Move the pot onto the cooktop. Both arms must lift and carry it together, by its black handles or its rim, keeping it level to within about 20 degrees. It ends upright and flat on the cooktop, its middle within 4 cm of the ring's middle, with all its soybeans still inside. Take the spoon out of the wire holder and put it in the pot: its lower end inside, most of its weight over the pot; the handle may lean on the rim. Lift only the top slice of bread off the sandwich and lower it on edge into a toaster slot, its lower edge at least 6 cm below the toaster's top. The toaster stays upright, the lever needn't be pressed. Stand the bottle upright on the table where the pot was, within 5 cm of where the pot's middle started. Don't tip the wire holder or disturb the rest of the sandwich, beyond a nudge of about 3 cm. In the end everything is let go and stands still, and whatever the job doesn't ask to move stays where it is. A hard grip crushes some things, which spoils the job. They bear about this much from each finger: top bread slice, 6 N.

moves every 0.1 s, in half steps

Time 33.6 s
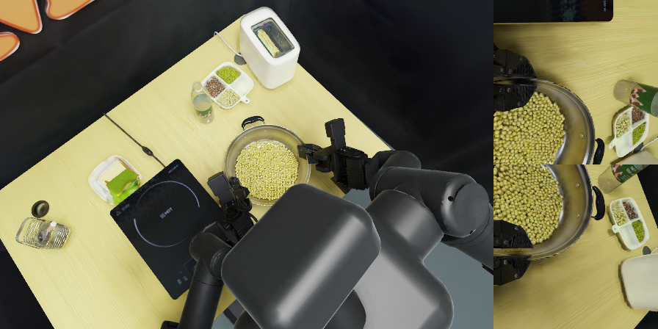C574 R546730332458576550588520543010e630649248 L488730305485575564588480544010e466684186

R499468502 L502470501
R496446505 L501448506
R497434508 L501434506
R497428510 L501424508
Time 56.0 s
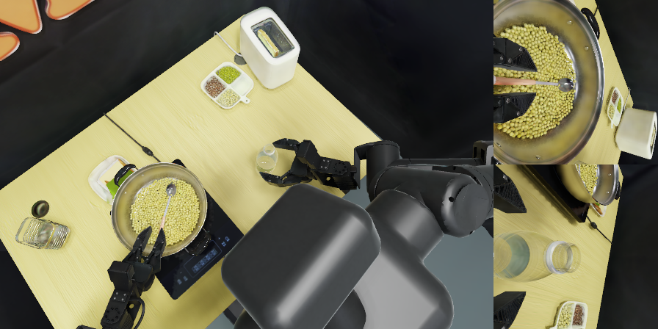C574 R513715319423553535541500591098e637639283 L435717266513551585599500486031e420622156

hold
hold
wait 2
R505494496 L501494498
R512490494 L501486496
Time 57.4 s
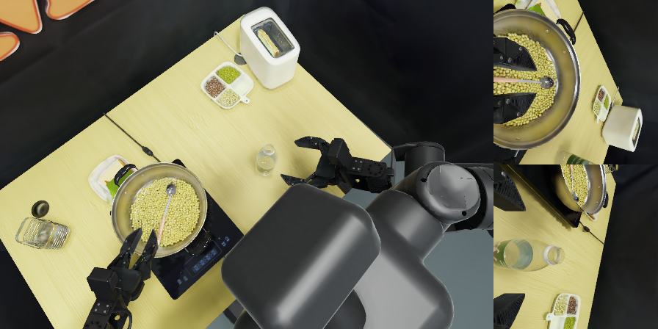C574 R526696313423553535541500591100e644614272 L436696264513551585599500485031e437619136

R504484501 L496482502e502490497
R503496500 L498496499
hold
hold
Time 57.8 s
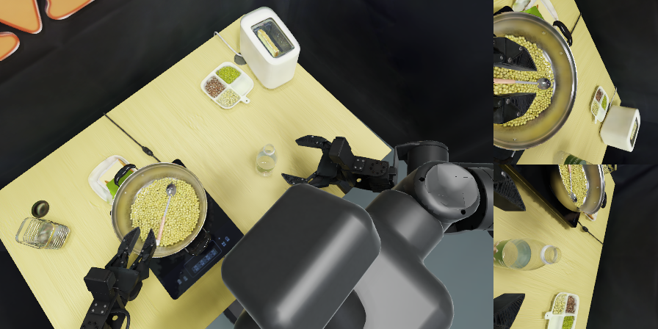C574 R526695313423553535541499591100e644612271 L435694264513551585599500485031e437618136

hold
hold
hold
hold
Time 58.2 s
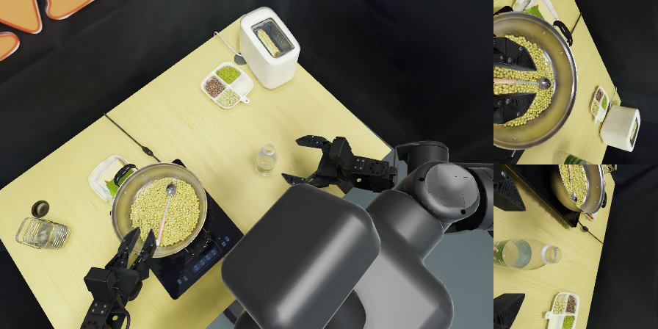C574 R526695313423553535541499591100e644612271 L435694264513551585599500485031e437617136

hold
hold
hold
hold
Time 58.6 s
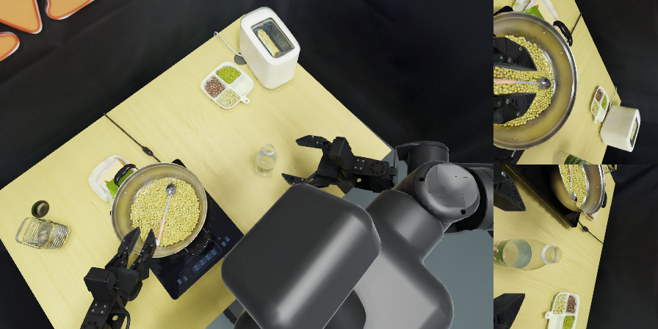C574 R526695313423553535541499591100e644612271 L435694264513551585599500485031e437617136

hold
hold
hold
hold
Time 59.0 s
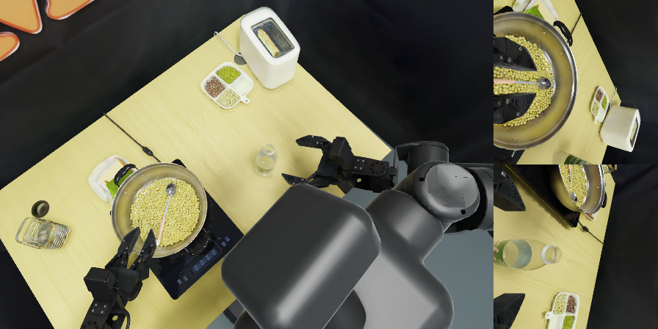C574 R526695313423553535541499591100e644612271 L435694264513551585599500485031e437617136

done
